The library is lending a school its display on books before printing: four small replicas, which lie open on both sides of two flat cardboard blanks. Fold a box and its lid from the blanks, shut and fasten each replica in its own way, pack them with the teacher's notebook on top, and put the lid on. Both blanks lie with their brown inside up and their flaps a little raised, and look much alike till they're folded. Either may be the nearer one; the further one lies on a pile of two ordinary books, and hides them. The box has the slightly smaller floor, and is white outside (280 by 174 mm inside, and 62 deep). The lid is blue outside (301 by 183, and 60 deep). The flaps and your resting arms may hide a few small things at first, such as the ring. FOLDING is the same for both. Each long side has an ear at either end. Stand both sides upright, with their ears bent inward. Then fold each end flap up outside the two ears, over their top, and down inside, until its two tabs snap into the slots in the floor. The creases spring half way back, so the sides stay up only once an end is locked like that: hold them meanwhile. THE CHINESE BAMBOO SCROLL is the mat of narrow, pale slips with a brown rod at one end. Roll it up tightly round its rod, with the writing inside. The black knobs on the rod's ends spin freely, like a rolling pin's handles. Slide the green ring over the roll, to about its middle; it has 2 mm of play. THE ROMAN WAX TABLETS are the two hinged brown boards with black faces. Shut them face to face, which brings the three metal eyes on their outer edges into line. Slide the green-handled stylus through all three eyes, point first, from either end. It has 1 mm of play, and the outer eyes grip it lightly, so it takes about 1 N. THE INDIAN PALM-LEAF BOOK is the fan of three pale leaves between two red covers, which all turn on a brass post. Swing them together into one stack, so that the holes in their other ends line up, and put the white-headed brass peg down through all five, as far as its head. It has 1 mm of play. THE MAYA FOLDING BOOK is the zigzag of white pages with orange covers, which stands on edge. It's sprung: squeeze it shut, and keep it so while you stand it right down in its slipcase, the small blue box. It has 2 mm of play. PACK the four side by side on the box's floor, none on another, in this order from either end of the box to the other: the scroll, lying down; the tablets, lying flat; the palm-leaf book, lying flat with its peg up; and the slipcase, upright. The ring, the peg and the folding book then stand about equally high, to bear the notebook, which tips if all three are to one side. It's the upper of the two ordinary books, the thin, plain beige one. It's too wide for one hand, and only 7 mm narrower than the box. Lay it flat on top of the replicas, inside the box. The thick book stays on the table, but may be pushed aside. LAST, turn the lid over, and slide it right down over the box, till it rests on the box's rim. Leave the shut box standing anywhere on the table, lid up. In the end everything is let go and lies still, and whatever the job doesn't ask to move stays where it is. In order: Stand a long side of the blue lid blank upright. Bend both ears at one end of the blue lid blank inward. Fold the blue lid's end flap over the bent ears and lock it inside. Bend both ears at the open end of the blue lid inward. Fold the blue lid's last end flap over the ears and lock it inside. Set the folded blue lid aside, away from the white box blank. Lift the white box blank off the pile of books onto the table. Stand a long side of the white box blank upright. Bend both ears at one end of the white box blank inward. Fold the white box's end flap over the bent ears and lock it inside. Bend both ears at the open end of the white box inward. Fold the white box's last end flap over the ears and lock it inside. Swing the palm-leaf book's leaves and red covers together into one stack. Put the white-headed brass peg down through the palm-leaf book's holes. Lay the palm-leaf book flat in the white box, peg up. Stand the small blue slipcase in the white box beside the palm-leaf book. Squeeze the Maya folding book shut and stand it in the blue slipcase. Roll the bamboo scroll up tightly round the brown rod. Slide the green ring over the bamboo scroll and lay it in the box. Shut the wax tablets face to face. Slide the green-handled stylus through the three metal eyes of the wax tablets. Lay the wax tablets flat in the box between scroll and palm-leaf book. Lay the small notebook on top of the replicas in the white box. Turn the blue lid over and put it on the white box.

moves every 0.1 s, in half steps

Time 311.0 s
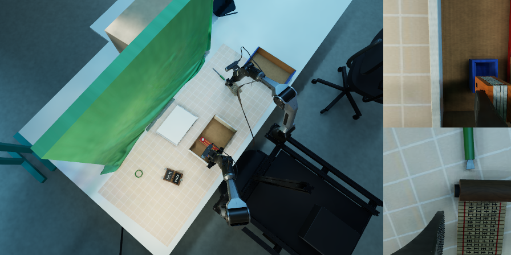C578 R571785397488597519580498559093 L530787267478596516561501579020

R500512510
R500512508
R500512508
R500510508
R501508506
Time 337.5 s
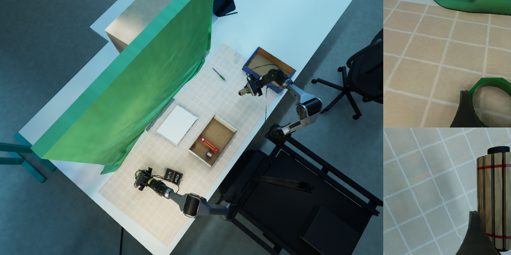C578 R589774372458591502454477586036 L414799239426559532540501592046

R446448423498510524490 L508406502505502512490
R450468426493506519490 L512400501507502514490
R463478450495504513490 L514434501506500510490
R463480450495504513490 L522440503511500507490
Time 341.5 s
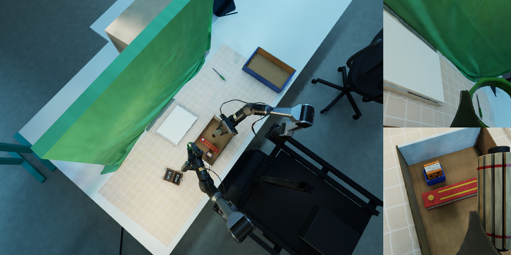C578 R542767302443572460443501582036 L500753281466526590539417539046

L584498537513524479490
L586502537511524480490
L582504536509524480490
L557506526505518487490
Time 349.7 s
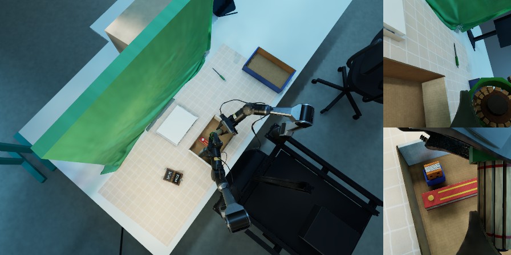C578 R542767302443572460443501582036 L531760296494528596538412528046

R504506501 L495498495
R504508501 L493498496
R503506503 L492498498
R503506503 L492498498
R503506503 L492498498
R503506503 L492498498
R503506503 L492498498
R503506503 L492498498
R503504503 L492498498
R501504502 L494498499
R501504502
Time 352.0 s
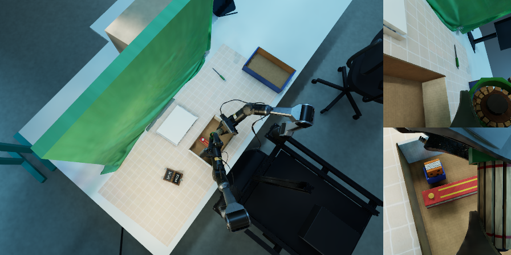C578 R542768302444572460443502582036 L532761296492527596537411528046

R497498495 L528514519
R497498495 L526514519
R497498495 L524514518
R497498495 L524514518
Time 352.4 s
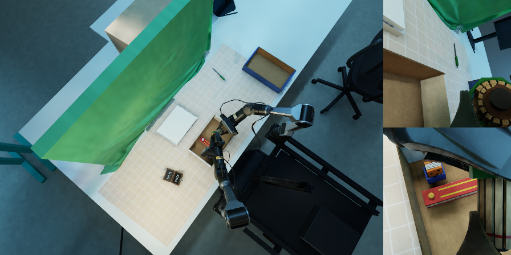C578 R542768302444572460443502582036 L534762298492527596537411528046

R499498496 L526514519
R499498496 L523512516
R499498498 L518510512
L514508512
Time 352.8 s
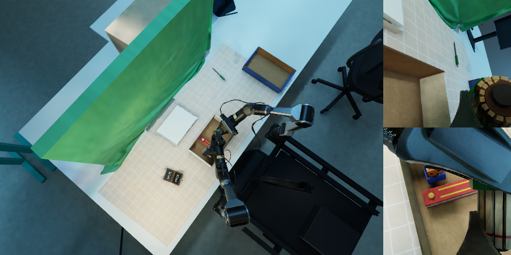C578 R542768302444572460443502582036 L536763299492527596537411528046

L514508510
L514508510
L514508510
L511506507
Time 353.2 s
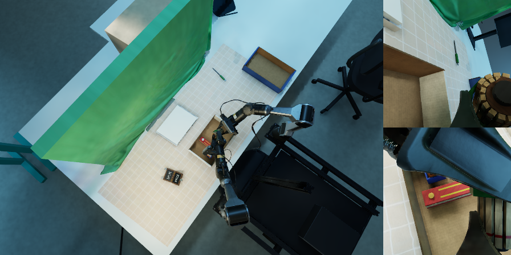C578 R542768302444572460443502582036 L537763300493527596538412528046

L507504504
L503502503
hold
hold
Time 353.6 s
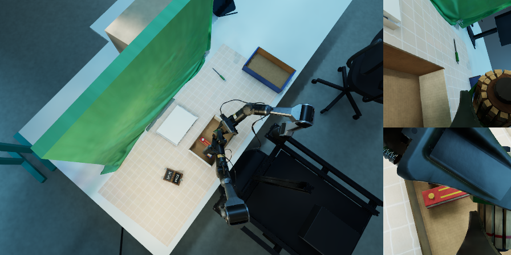C578 R542768302444572460443502582036 L537764300493527596538412528046

hold
hold
L498500500498500500517
L498502500498500500517
L498502500498500500515
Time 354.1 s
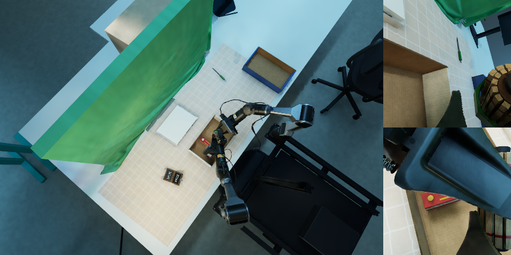C578 R542767302443572460443501582036 L537765300493529595538412529061

R502506499 L500492500
R502506499 L498492500
R502506499 L498492501
R502506500 L500492500
R502504500 L498492500
R502504500 L500494500
R502504499 L500484473
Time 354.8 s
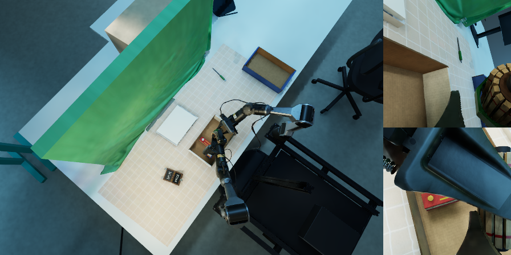C578 R542767302443572460443501582036 L537765300493529595538412529062

R502504500 L503474445
R502504500 L504476450
R502504500 L504474441
R502504500 L504472431
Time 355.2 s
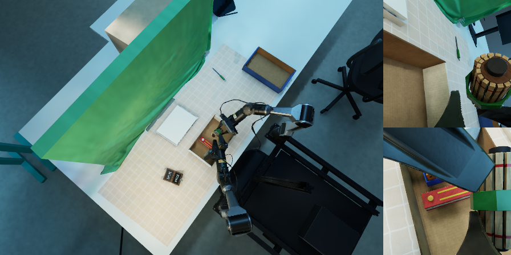C578 R542767302443572460443501582036 L538761291493529596538412529062

R502504500 L505478446
R508504502503510497490 L484496447497494503500
R516506504503522495490 L462510446494488507500
R519508507504528493490 L451516439492486506500
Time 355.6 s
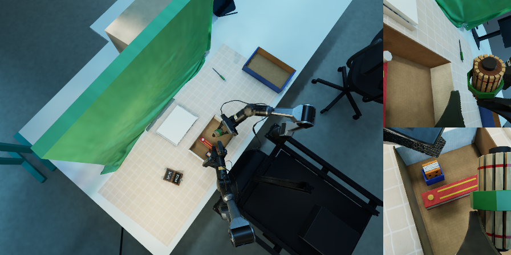C578 R543767302443573462447502585036 L536760283490530595538413532062

R520506509506532491490 L447520436487486513500
R520506511506534491490 L448520434481488518500
R518504510506532493490 L456518442481490518500
R518506512506534493490 L454520442479488520500
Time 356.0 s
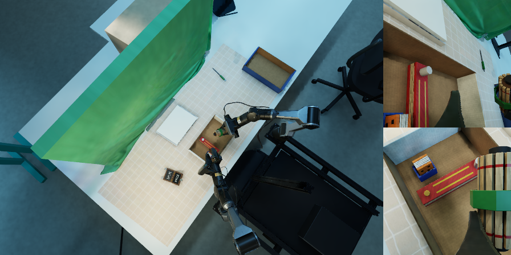C578 R546769303441577476464503593036 L526764272479538590542421544062

R520506513506536493490 L453522439476488521500
R516506512505530495490 L461518449479490518500
R517506514506532493490 L458520445477488519495
R518508512504536493490 L455520440474486521495
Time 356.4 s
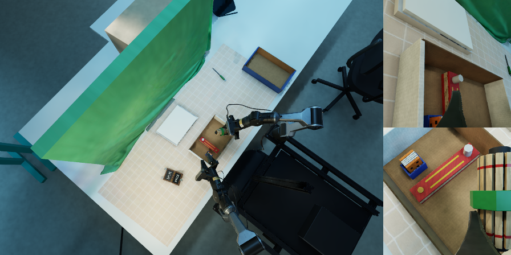C578 R550770304443581487482502598036 L518767263468547583546431556059

R514504512503530495490 L464516452480490516500
R513508513503532495490 L461518449477490519500
R514510512503534495490 L456520444473488520500
R510508509503528497490 L466516455478490513500
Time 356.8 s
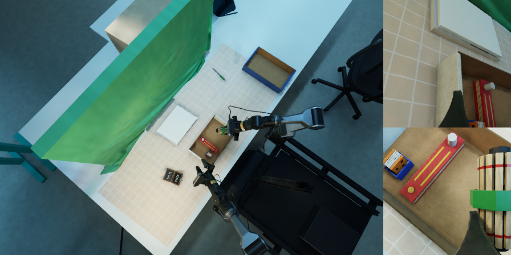C578 R552772305446584499501502600036 L511770255458554573547444568058

R510512509503532495490 L463518450474488514493
R512516509504534493490 L458518445472488516493
R514524510501542488490 L449522436465486518493
R512530511501544488490 L446522436463486518500
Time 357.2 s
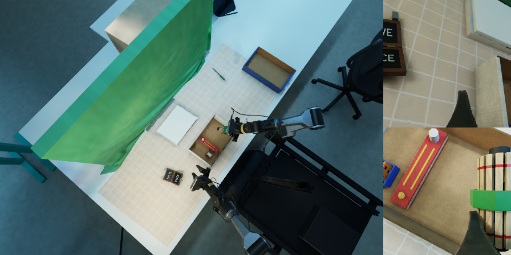C578 R554775306450586510521501598036 L504774245448562559545461580049

R508532510499546487490 L448524440459488515494
R502528509498546489490 L449526445457490514500
R498526508498546489490 L452530450456492512500
R497528505498544489490 L454538450455492508500
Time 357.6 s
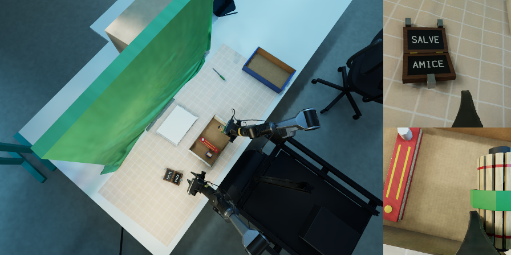C578 R556780306461590519545500589036 L497778236441569541543485589044

R497534505498540489490 L454546450461488499500
R499542506498536491490 L452552450467482492500
R499534506499524494490 L466540463477486492500
R497538505498512491490 L480522481486492497500
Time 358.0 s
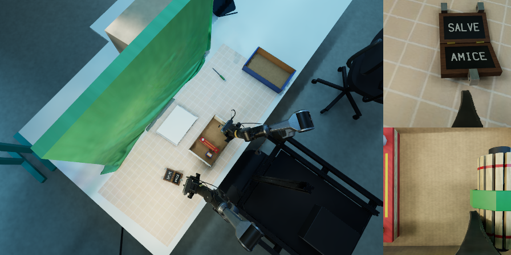C578 R556786306469592524561500579036 L491786229441577523536499593044

R495546503495504488490 L489506493
R497556503491500486490 L494500501
R498560501488500483490 L495498503
R493544502492498490490 L495498503
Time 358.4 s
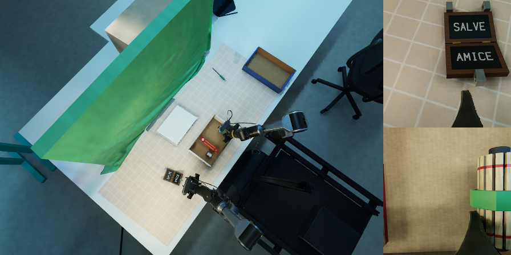C578 R557795306478596520562498578036 L490787228441578522535501594044

R491530502495498497490 L496498501
R491518502
R493518502
R497514503
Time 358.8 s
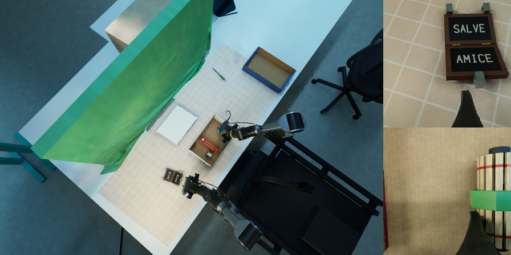C578 R555797306478596518562500579036 L490786228441577522535501594044

R501512506
R502510507502500499514
R502510507502500499512
R502510507502500499510
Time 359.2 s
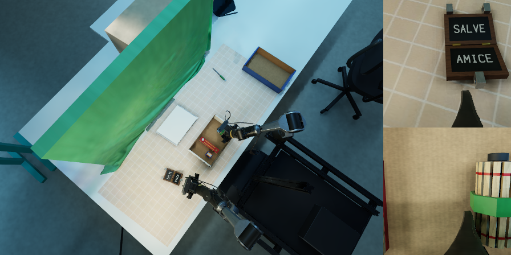C578 R555797306478596518562500578047 L490786228441577521535501594044

R502510507
R504508507
R503506505
R501502502
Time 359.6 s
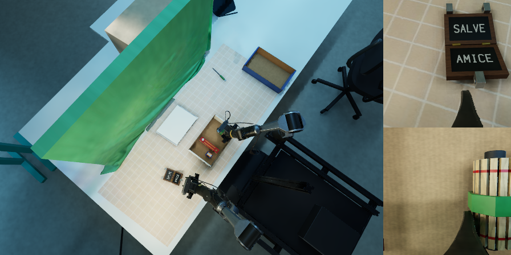C578 R556798306478596518562499579047 L490786228441578521535501594044

hold
R500478500
R500456500
R500436500
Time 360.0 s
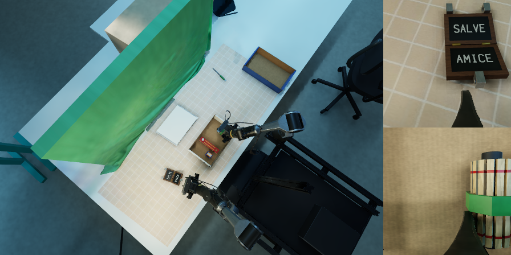C578 R556796307479596519562498579047 L490786228441578521535501594044

R498420500
R497412514498502510500
R497410528496506518500
R497412536494508523500
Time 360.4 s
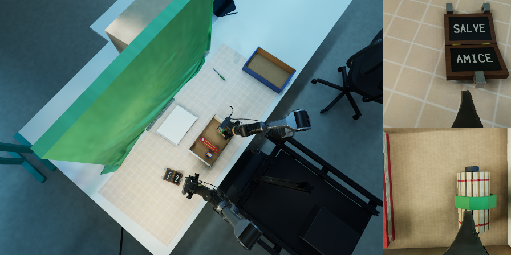C578 R556784310474595520564501577047 L490786228441578521535501594044

R498432553496508526500
R498454567498508524500
R500470578499506522500
R498480553498502516500
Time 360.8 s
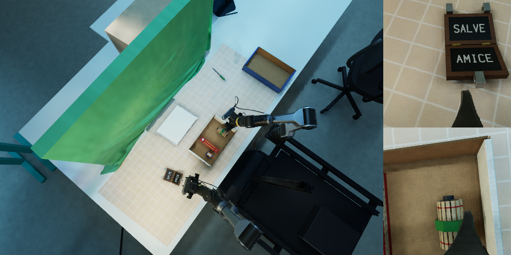C578 R556778322465591521567509573047 L490786228441578521535501594044

R498484553501502515500
R496486561503504515500
R498486578504506517500
R497486555503502515500
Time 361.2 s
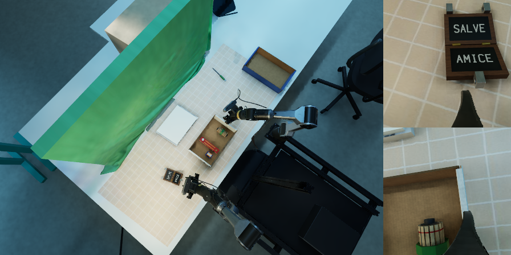C578 R556778333460589524569512571047 L490786228441578521535501594044

R495486554505502515500
R493486562506502516500
R495486579510504519500
R495486556507502514500
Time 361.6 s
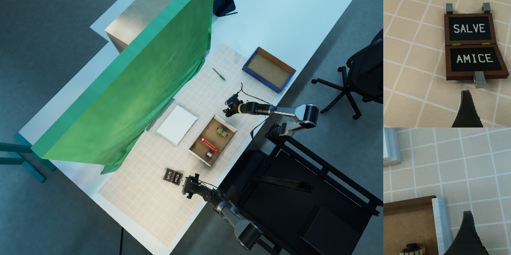C578 R556777344455585528570514570047 L490786228441578521535501594044

R495490556507502512494
R495494565509504513494
R495494579511504513500
R495496556508502510500
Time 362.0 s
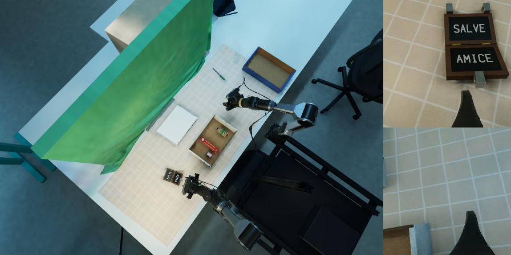C578 R556777355451580534571515569042 L490786228441578521535501594044

R494494558510502511500
R492494566512502511500
R493492583516504512500
R491490562512502511500
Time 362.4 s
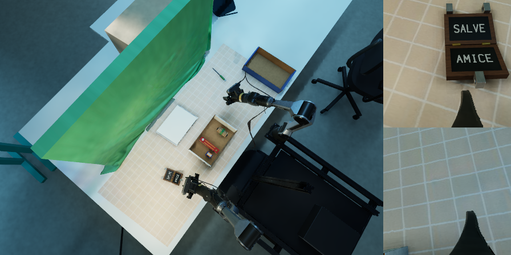C578 R557778366449577539572513568042 L490786228441578521535501594044

R489486563514502512494
R487482573518500512494
R487482589521502513500
R488480567518500510500
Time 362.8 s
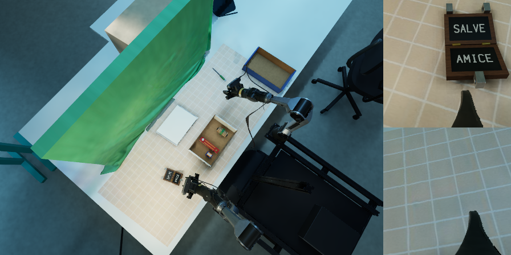C578 R557779377447572545573511568036 L490786228441578521535501594044

R488482567518502510500
R488482575520500509500
R491484590524500510500
R490482568520500509500
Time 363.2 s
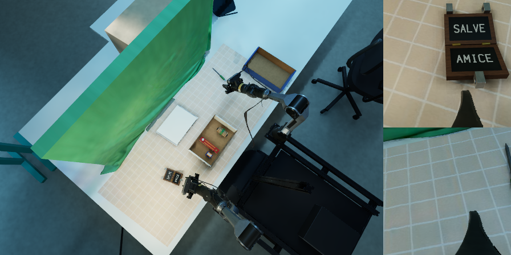C578 R556779389445566552574509567036 L490786228441578521535501594044

R490492566521498507500
R489502571522498503500
R491508580522500503500
R493500564518502504500
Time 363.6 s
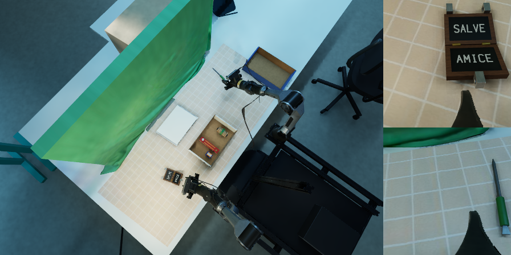C578 R556783399445561557573502569036 L490786228441578521535501594044

R492502551511502505500
R490504543507502504500
R491506539505504503500
R492504535505504503500
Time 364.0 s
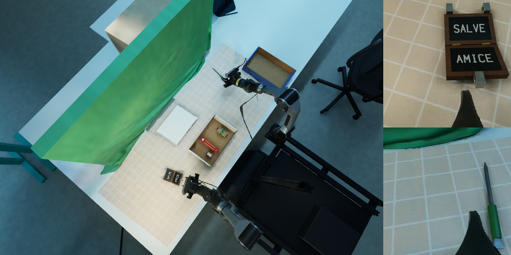C578 R556787404446560558574501568036 L490786228441578521535501594044

R493500531505502503500
R493496527505502503500
R494492525505502505500
R491492522505502503500
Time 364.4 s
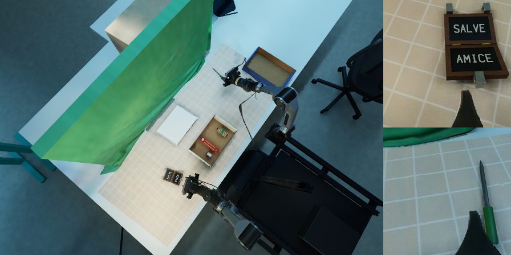C578 R556790407447561559574500567036 L490786228441578521535501594044

R491492522505502505500
R491492522503502503500
R493488519503502505500
R492484515505502505500
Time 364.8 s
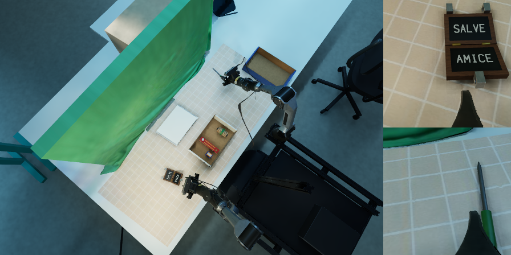C578 R556791409447560560575500566036 L490786228441578521535501594044

R494484509
R492482508
R492482508
R492484506
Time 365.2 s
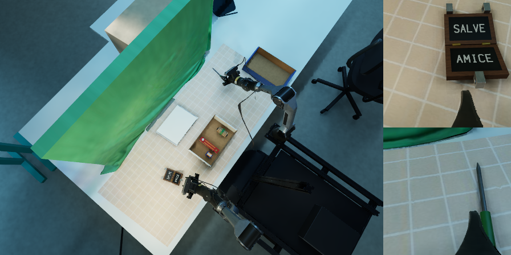C578 R556791410447560560575500566036 L490786228441578521535501594044

R492484506
R495488505
R496492501
R498496500
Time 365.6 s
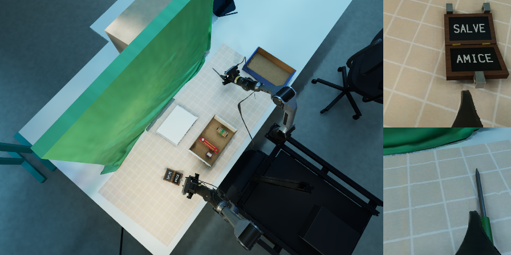C578 R556790411446558561575500566036 L490786228441578521535501594044

hold
hold
R500522500 L500522500
R502546500500502500500 L500544498
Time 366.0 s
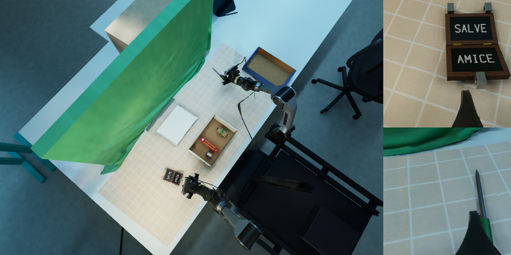C578 R555790411446557562575500566036 L489788228440577520534501594044

R498566508 L503562497497498495500
R495580511497506497500 L509570498492498490500
R493564511497504497500 L502568500491496486500
R490538514 L494564499490494483500
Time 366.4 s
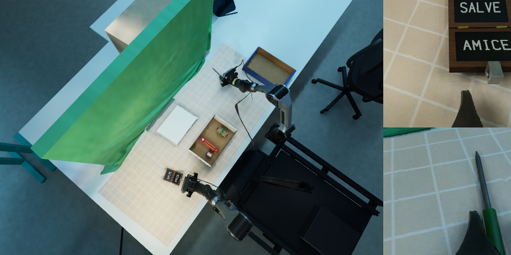C578 R555800413448559562577500564036 L489797228443581517532503595044

R492514508 L483538504492496490500
R493504504 L471516509
R496504499500498500464 L469504509
R499506498500498498464 L471502511
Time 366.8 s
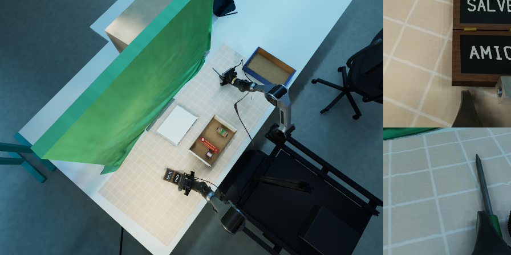C578 R554801414448558563577500563017 L485802229446583513529504596044

R501478494498500500479 L484502508
R502448490499500498490 L494502507
R503424488499500498490
R510418467500492500490 L497488503503504503500
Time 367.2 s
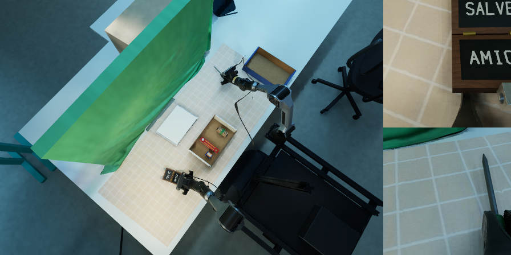C578 R554794413448558563577500564011 L483802230446583513530505595044

R516426448500484500490 L493476504507504506500
R522440435498480500490 L490466508508506508500
R529460423497476497490 L483460510508506510500
R538470421497476497490 L479460511508506510500
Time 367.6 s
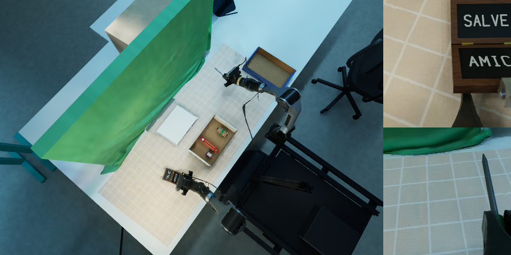C578 R556783403441558556569500572011 L482798230444581516531503595044

R540474417499476498490 L476462513508506510500
R528482445498482500490 L485472511506506508500
R526480444500482500490 L483476510505504505500
R529478437500480500490 L476478513503504505500
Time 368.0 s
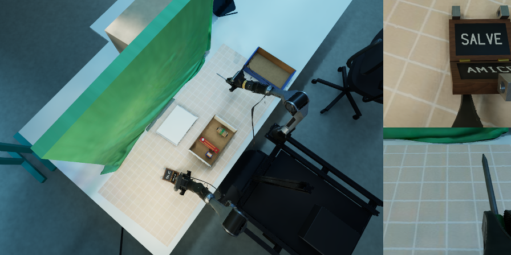C578 R560780393435558549560500580011 L478795232442579519533501595044

R535474422500476500490 L470474515503504505500
R526482444498484500490 L481482512
R526482443498482500490 L481494510
R532480436498480500490 L477500511
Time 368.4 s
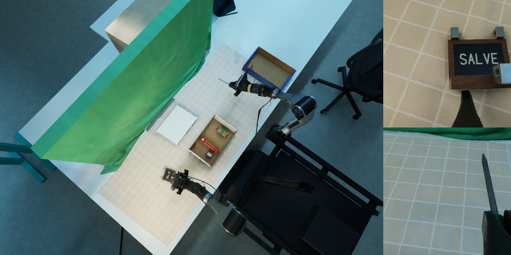C578 R564775383429557541550500587011 L474792233440578520533501594044

R538478421498476500490 L470502515
R528486443499484498490 L481500512
R526488444499484498490 L483506510
R527488447499486498490 L483510510
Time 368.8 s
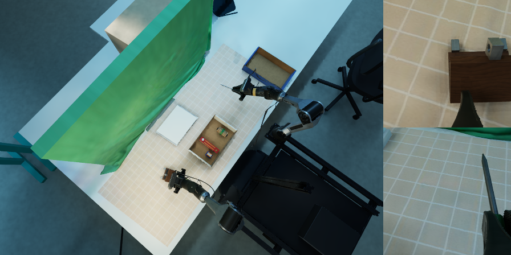C578 R567772373424557532540500592011 L470792235440578520533502594044

R530486443498484500490 L481512512
R527490447498486500490 L483510510
R524492459499490498490 L487508509
R518498476499494498490 L492496506488500499500
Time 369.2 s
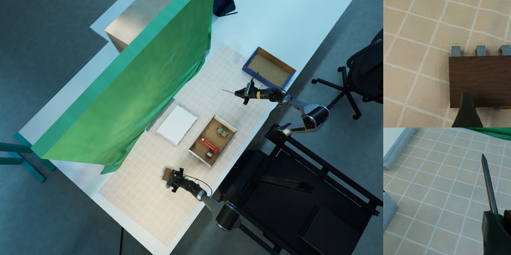C578 R570769365421556526531500595011 L467794236440578519533502594044

R513502489 L499488504476498498500
R511506496 L505484497470496487515
R511506498 L512486495471494475515
R511506498 L514494495481496475508
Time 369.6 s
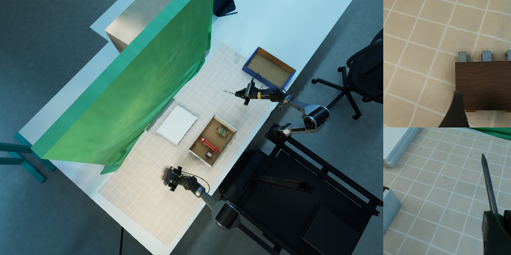C578 R571769364421557524530500596011 L466790235445583506530513594058

R511506498 L517496498491500469520
R508504500 L516496500498502465520
R506502501 L516494504507504461530
L516494502514504460520
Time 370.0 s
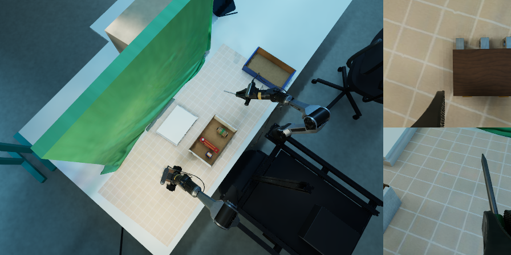C578 R572769364422557525530500595011 L468789235462592506532508594091

L514498501513504472510
L508500502508504485500
L504502501
hold
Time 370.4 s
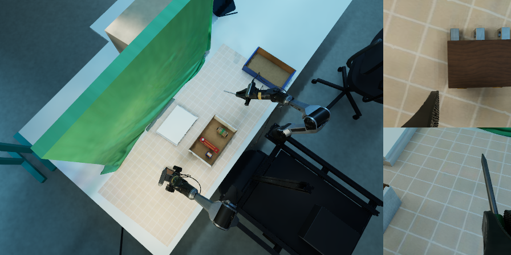C578 R572769364422557525530501595011 L469789235470595510534501594096

hold
hold
L486522505
L473544510500498500500
